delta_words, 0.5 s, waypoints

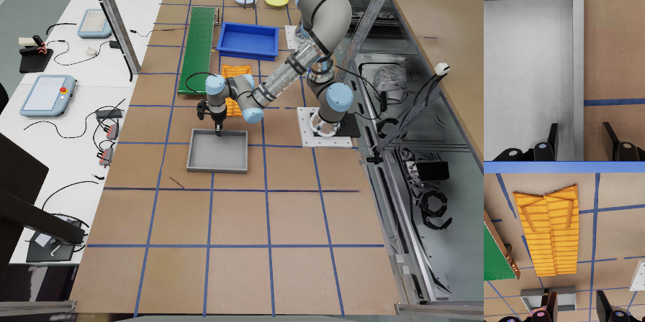R 68 697 1288, 0 79 -62, 100 -5 -5, 40. L -69 996 731, 0 100 0, 2 0 100, 45. Camera 1027, 4 87 49, 100 -4 0

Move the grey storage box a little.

R right 0 close 1 L right 0 tipaway 0 close 44
